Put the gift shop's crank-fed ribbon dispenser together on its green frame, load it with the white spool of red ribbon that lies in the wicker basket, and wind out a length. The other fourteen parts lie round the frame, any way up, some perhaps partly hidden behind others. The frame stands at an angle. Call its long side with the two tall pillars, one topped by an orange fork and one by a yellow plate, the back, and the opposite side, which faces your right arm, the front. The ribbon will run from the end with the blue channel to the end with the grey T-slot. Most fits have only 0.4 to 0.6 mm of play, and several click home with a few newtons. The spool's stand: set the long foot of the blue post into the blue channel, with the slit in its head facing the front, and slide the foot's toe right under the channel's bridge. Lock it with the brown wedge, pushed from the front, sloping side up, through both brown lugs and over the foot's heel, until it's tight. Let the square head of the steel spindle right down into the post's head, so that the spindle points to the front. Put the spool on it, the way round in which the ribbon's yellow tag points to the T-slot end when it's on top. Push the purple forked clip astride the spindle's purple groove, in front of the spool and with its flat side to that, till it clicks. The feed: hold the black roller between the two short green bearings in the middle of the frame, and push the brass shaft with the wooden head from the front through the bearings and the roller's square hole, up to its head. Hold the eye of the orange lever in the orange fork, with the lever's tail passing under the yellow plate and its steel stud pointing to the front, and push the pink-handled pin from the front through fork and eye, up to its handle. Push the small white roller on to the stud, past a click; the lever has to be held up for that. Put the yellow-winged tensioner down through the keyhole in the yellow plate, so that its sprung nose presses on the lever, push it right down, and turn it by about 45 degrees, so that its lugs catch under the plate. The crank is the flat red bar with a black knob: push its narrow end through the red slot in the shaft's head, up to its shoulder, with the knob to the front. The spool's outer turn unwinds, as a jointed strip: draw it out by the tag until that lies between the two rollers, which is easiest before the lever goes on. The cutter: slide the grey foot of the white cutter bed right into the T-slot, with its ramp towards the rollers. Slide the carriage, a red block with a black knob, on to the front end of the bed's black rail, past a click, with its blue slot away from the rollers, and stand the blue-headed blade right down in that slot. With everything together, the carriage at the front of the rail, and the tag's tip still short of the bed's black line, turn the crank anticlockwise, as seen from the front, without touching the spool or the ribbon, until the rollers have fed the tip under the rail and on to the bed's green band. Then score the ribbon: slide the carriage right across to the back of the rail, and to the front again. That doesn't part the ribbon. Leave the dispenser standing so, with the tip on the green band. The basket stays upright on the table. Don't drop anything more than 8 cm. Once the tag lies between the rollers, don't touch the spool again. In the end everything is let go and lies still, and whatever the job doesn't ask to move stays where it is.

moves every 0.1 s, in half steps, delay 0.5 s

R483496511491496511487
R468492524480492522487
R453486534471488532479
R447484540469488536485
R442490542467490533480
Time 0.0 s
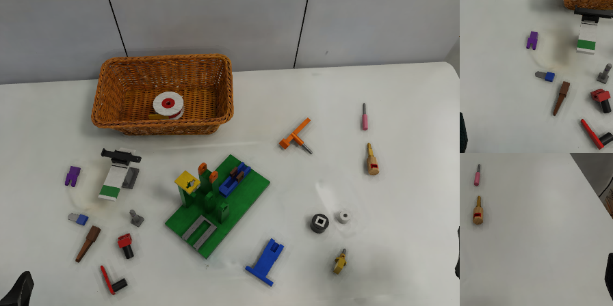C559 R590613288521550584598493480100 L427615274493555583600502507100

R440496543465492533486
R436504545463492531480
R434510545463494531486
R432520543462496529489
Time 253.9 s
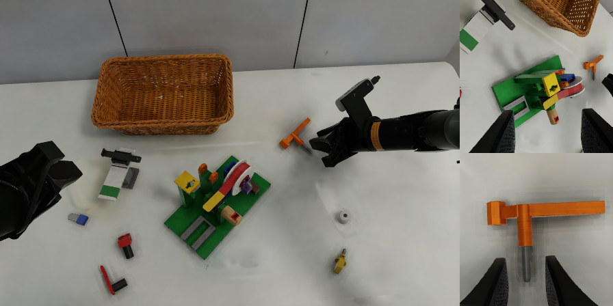C559 R547661355440570538563513576023 L450601300527572564570440539040

R487512507
R477524512502500502500
R475526514
R475524514
R479520516
R483518517
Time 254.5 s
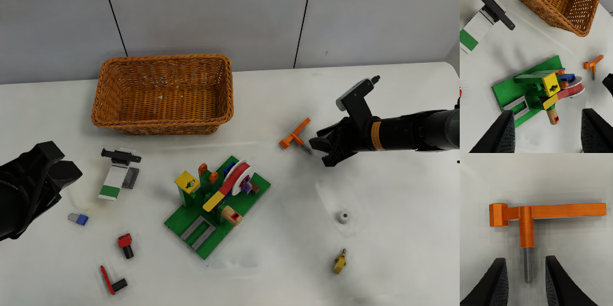C559 R547661355439570538563513576023 L450601300527572564570440539040

R487518513
R493514509
R493514509
R493514511
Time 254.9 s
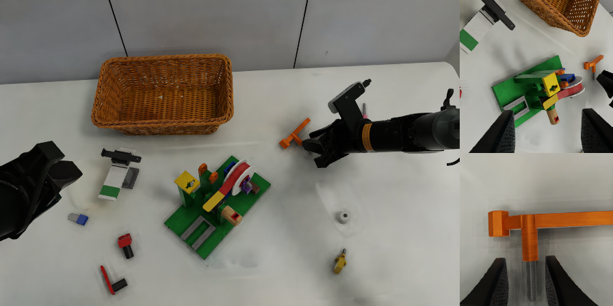C559 R543665357438568538563515577023 L450601300527572564570440539040

R491514511
R491514509
R495510508
R498506506
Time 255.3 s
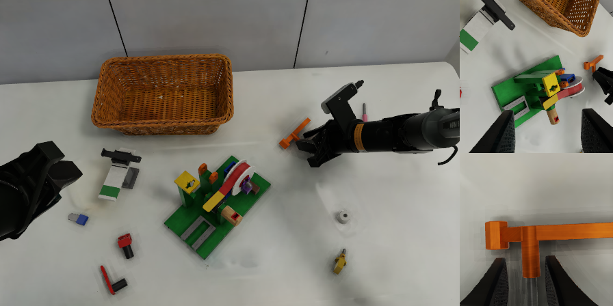C559 R541667358437568538563515577023 L450601300527572564570440539040

R500504504
R500504504
R502504502
R502504502
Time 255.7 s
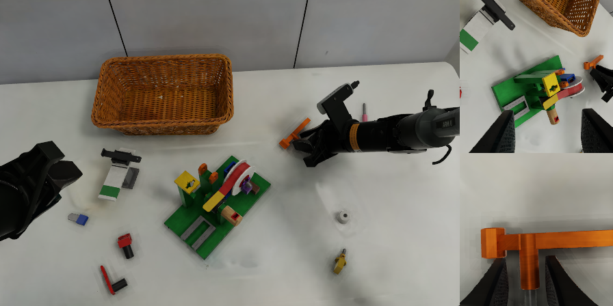C559 R540669359438568538563515577023 L450601300527572564570440539040

R502504502
hold
hold
hold
hold
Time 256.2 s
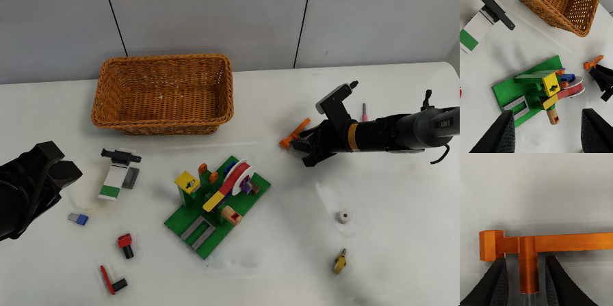C559 R539669360438568538563514577023 L450601300527572564570440539040

R498500498500498502477
R500500500500500502477
R500500500500500502489
R498500498500498502489
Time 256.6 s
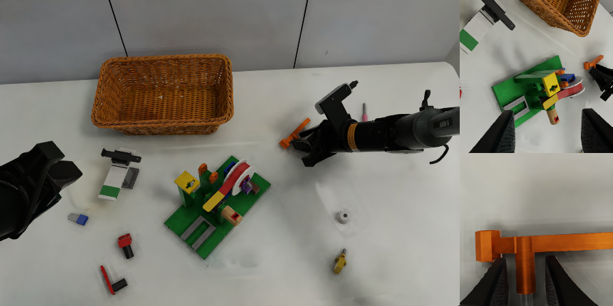C559 R540669360439569539563513576023 L450601300527572564570440539040

R498500498500498502489
R496482498 L528510502493504493500
R496464498 L556520502483510487500
R495454490508494497490 L578528506475512482494
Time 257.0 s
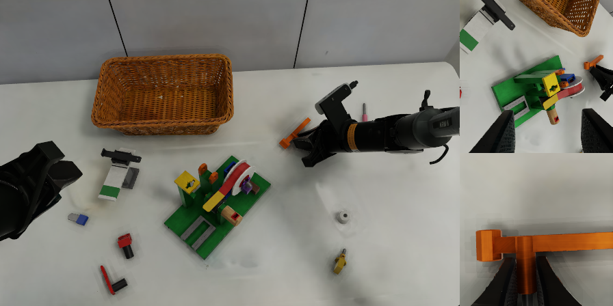C559 R539669360439569539563513576012 L450601300527572564570440539040

R491446483519486493490 L588528509474514478494
R491452481523484492490 L581520511478512478500
R492462473525482490490 L583516511480510478500
R490466471525482488490 L587516511478512478500
R492470473525484490490 L581514511480510480500
R492472475527482490490 L584516509478510478500
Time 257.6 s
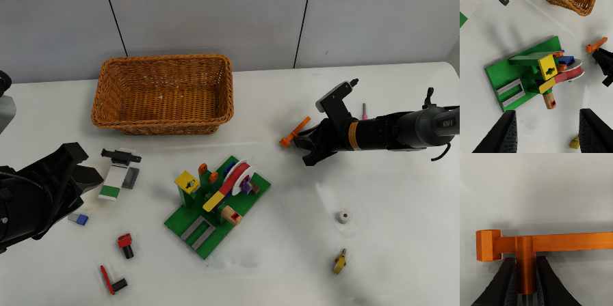C559 R539666359438569539562512578012 L458605300533577555569441541036

R494474473527482488490 L588518507478512478500
R492476475525484490490 L582514509480512480500
R490474473527482490490 L584516509480512480500
R492476473527482490490 L586518509478510478500
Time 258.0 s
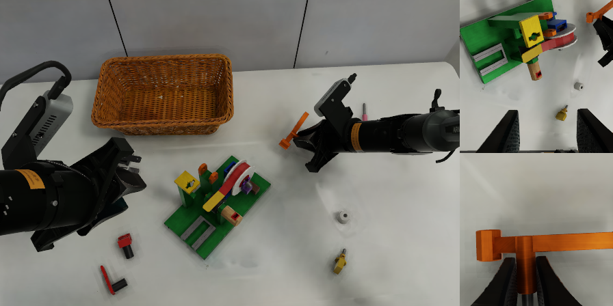C559 R538661355438567540553499585012 L470610300544580541566440546035

R492476475525482490490 L582516509480510478500
R490474473527482490490 L584518509478510478500
R488472471529480492490 L587518511478510478500
R488474473527482492490 L581516511480510480500
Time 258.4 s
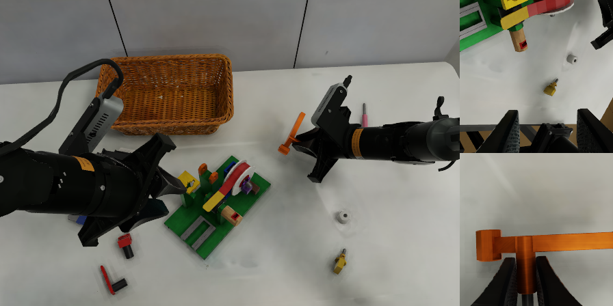C559 R536659351437565543544484589012 L483614301554580526563441551035

R486472469529480492490 L554508508487506485500
R485468465533476491490 L530500506495502492500
R483466461537474489490 L516494503
R483466459537472487490 L510494503
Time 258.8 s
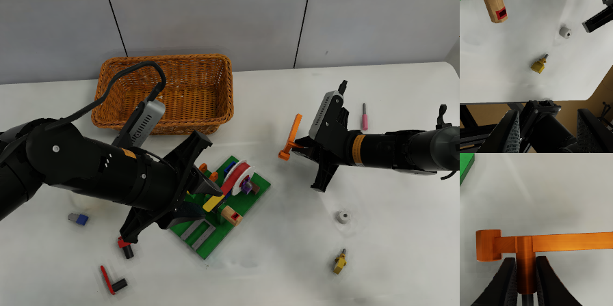C559 R536657348437564545532469589012 L495619301563577511560442555035

R483466459539472487490 L508494503
R483466459539472487490 L508496503
R483468459539472487490 L508496503
R483468461537472489490 L506498502
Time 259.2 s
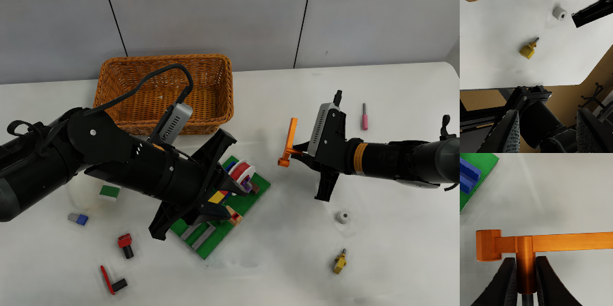C559 R534655343436561546519454587012 L503621302568573504558443558035

R485468461537472489490
R485468459537472489490
R483468457537472487490
R483468457537472487490
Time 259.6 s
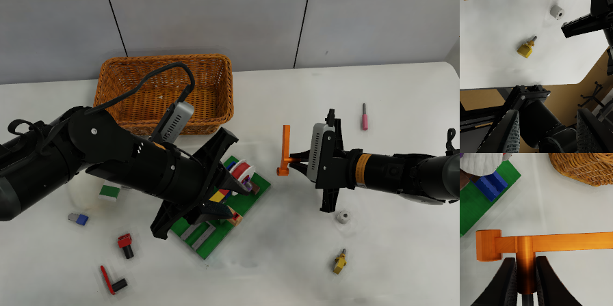C559 R532651337434558548500436577012 L503621302569573504558443558035

R483468457537472489490
R483470457537472489490
R483470457537472489490
R483470457537472489490
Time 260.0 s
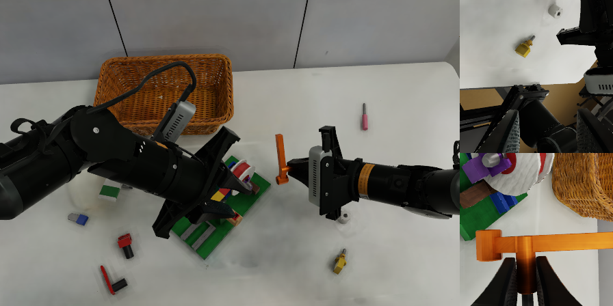C559 R530648331430554547482423562012 L504621302569572504558442558035

R485470457537472489490
R486470455537472489490
R484472453537470487490
R484474451537470487490
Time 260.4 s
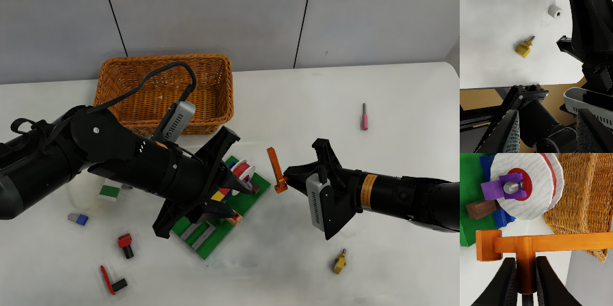C559 R528644325427551546466415540012 L504621302569572504558442558035

R489482463525478492490
R491486465521480492490
R491486467521482492490
R491484465523482492490
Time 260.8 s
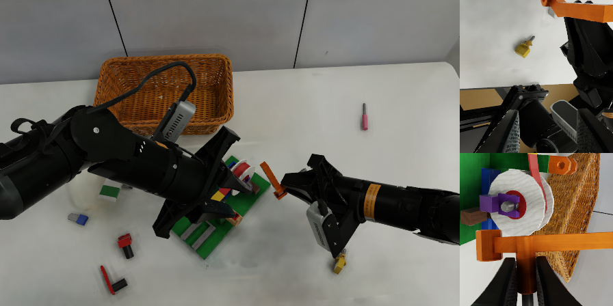C559 R526640319424548545455412517012 L504621302569572504558442558035

R496492474515488493490
R498494478513490493490
R498496478511490493490
R498496476513488493490
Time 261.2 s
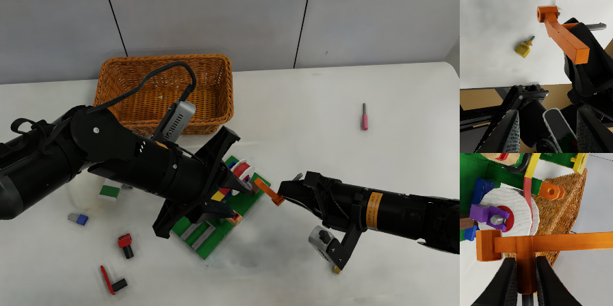C559 R524637314422546542449414497012 L504621302569572504558442558035

R498496476515488493490
R498494476515488493490
R499496482508492495490
R503500488504496496490
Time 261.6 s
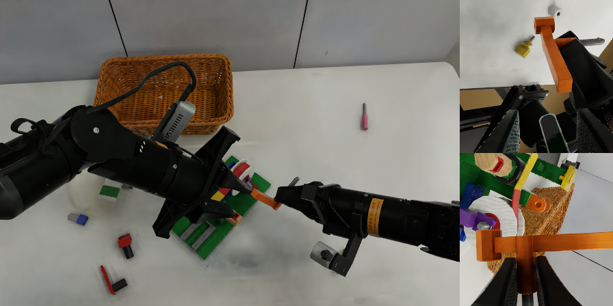C559 R522635311420544541446417485012 L504621302569572504558442558035

R503502490
R503502492
R505502492
R504502494
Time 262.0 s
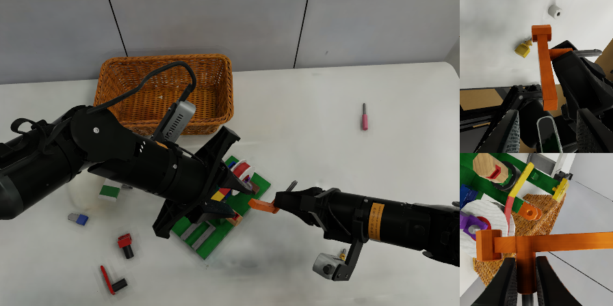C559 R521634309419544539445420476012 L504621302569572504558442558035

R502502494
hold
hold
hold
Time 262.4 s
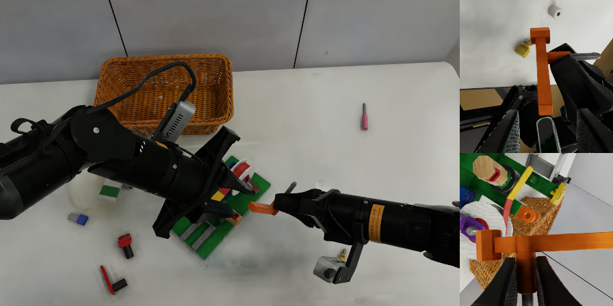C559 R521634308419544538445421474012 L504621302569572504558442558035

hold
hold
L510512499
L518522499502498500500
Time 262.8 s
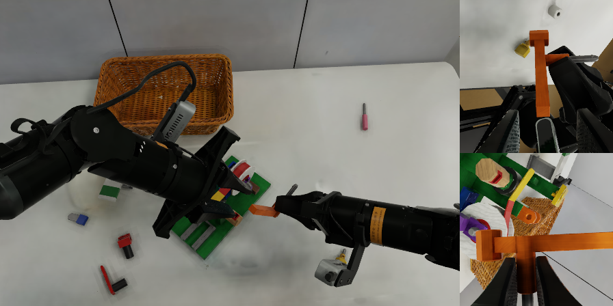C559 R522634307419544539444421473012 L504621302569572504558442558035

L518524499
L516526499
L514524497
L512522497
L506518496
L506516496
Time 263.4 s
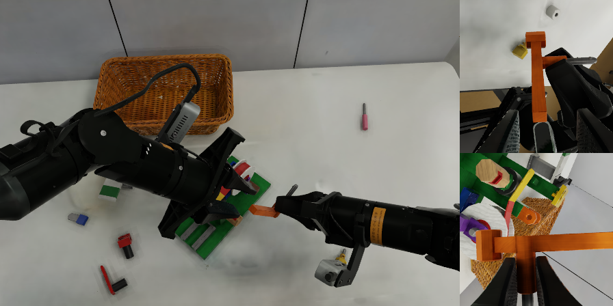C559 R522634307419544538444421474012 L506622303569572505557442558035

L506518496
L508520497
L508520497
L504516496
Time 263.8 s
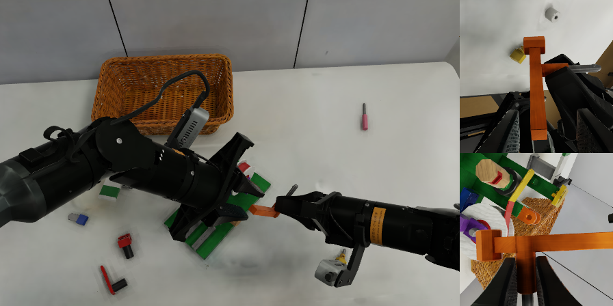C559 R522634307419544538444421474012 L509625303569572506556441558035

L500512496
L498510496
L498508494
L496508494
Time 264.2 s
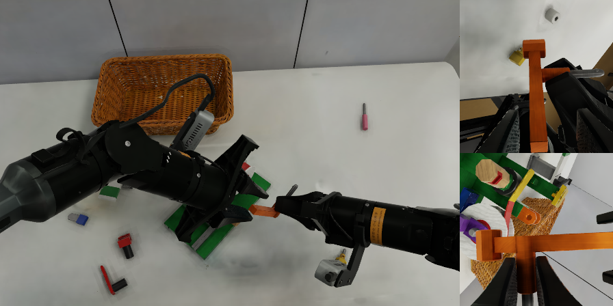C559 R522634307419544538444421474012 L511626303569572506556441558035

L496508494
L496506496
hold
hold
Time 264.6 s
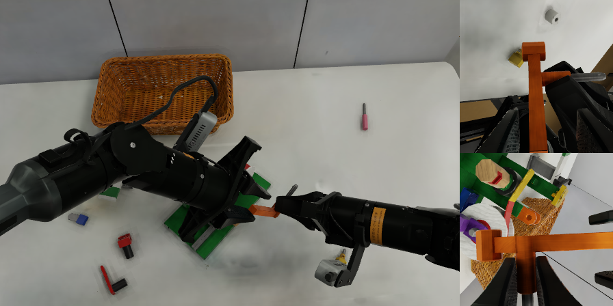C559 R522634307419544538444421474012 L511627303569572506556441558035

hold
hold
L500498500500500500465
L500498500502500500465
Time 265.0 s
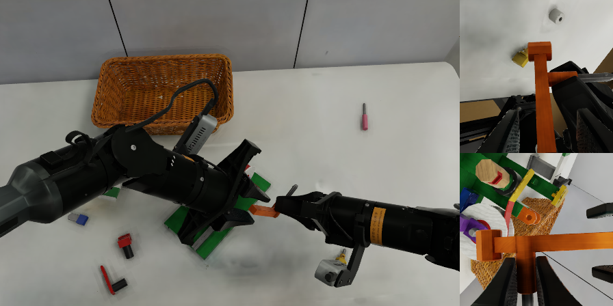C559 R522634307419544538444421474012 L511628303569573505557442558035

L500500500500500500480
L500500500500500500491
L500498500502500500491
L500500500500500500491
hold
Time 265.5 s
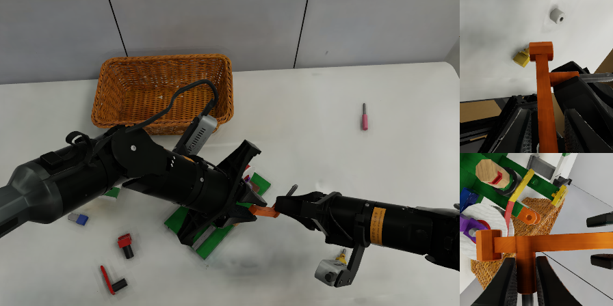C559 R522634307419544538444421474012 L511628303569573505557442558015

hold
hold
hold
R500500500500500500514
R500498502500500500509
R500500502500500500506
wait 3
R512494497 L480506498513502509491
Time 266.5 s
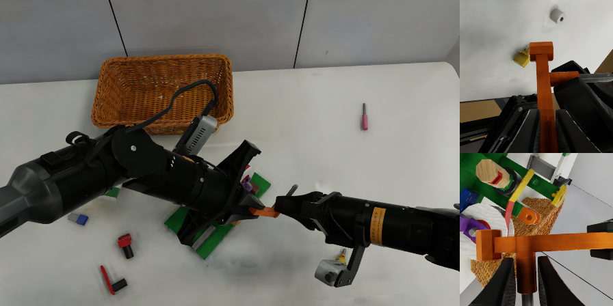C559 R522634307419544538444421474018 L511628303569573505557442558010

R525490492 L460512497527504518491
R533478489504502500500 L446512496538506523491
R533470487506504502500 L442510499542508523491
R534452497514514503508 L446504504544508522491
R536438507520522506508 L449500506545508520491
R527452510516520505500 L463496507533506515491
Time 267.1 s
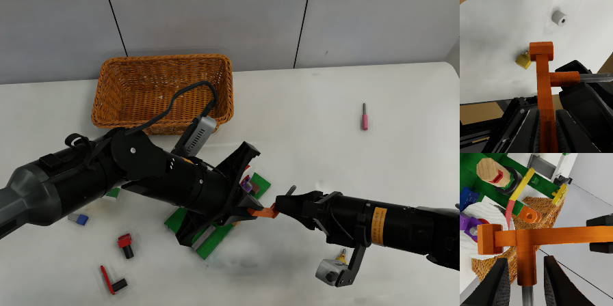C559 R523634307419544539444421474021 L509629302567574507559442556010

R531450515517524507508 L467492507533506513491
R533442515521528508508 L465488507537508513491
R527452512517524507500 L473488506531508509491
R533448517513528513500 L475484506533510509491
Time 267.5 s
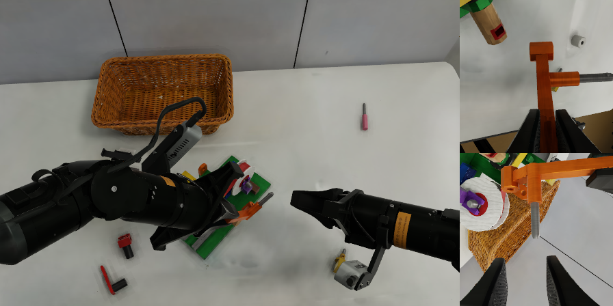C559 R528627307421540546444423471026 L500631301558579521569439539010

R537440517515530517500 L476480504538512507491
R531452515511526515500 L482482505532510507491
R536462523503530514500 L482478505536512505491
R543468534495536516500 L482474503540514505491
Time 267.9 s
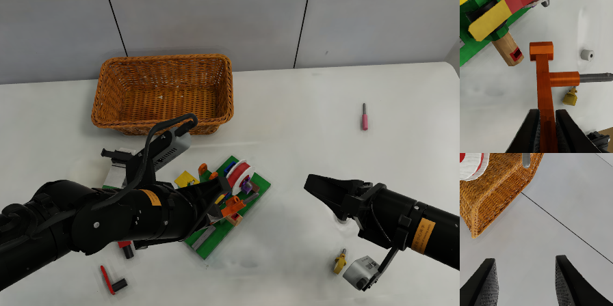C559 R533617309426530560443425467035 L494631302553578533576439524010

R543492544483540511500 L482472499546518506491
R536514547473538506500 L486470495548520506491
R527544536464532497500 L494478498548524506491
R520566528457528489500 L500488500546526506491
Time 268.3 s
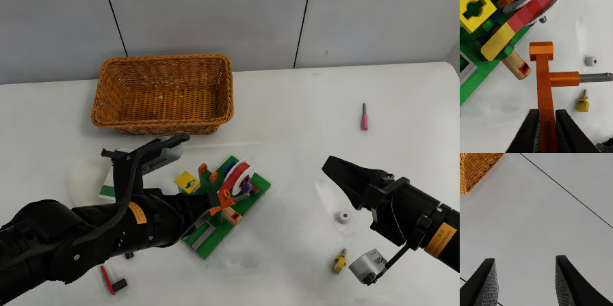C559 R537608311433519572444424468035 L491629301552574542579440509010

R513578515455522484500 L506504504545528510491
R510578505455518482500 L509514509545528512491
R507578491456514478500 L507530517545528518491
R506578478454510476500 L502544524544526522491
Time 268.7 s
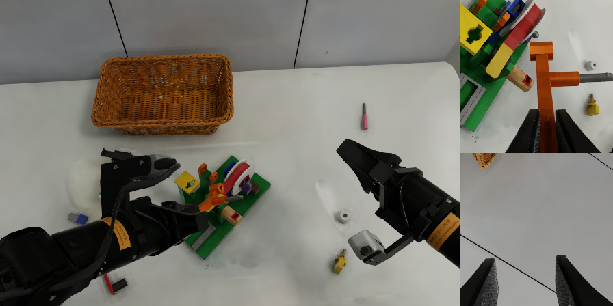C559 R543608316446523581443419485035 L487626301554566553582444487010

R505578466454506474500 L494552528542522523491
R503576458456504472500 L488552527542518523491
R504570450458502471500 L480546524540516523491
R506566446458500469500 L472538526540512523491
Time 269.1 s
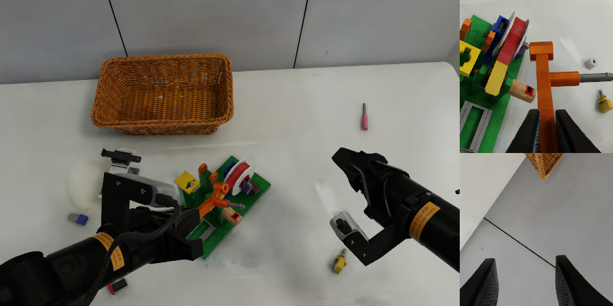C559 R544620317458546578437423512035 L488628301559556557580454462010

R512562445461500467500 L472526522533508519491
R514562445461500465500 L477518516527506514491
R523560462469500457500 L479510514519504510491
R530558480478502454500 L477508514513504507491
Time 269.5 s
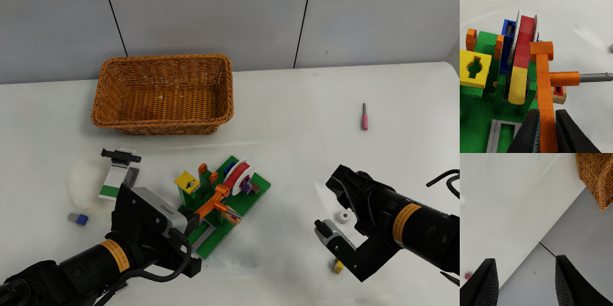C559 R545632311468569565428438531035 L486637304560552561579477443010

R534556507490504453500 L479504514508502505491
R534548527498504456500 L485500511506504502491
R529536534503502464500 L489500509
R521526534506500472500 L491498507
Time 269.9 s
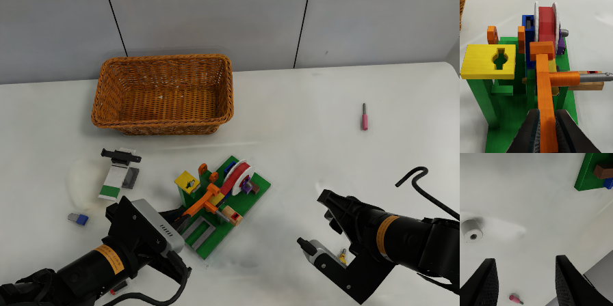C559 R547642303482586548419460542035 L482643306557548566577496437010

R516522531506498476500 L494498506
R512520527506498480500 L496500506
R508516525505498484500 L498498506
R506514521503498488500 L498498506
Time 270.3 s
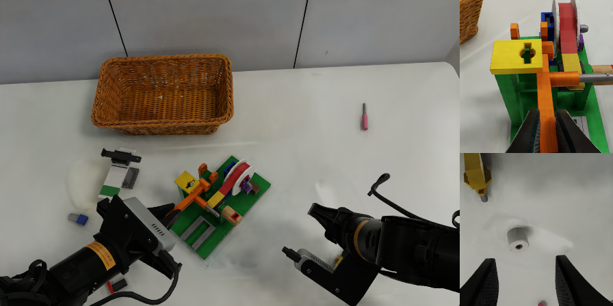C559 R551652302505591541413484546035 L478643309556547568577501436010

R504512520503498490500 L500496504
R504512520503498490500 L500496506
R502512520503498490500 L500496506
R503510516503498490500 L500496506
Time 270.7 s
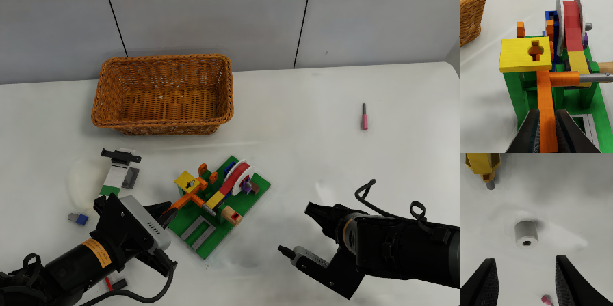C559 R554656306516589543411494545035 L477644310556547568576502435010

R501506512502498494500 L502496504
R499502510 L504494504
R499500508 L504494504
R500502506 L504496504
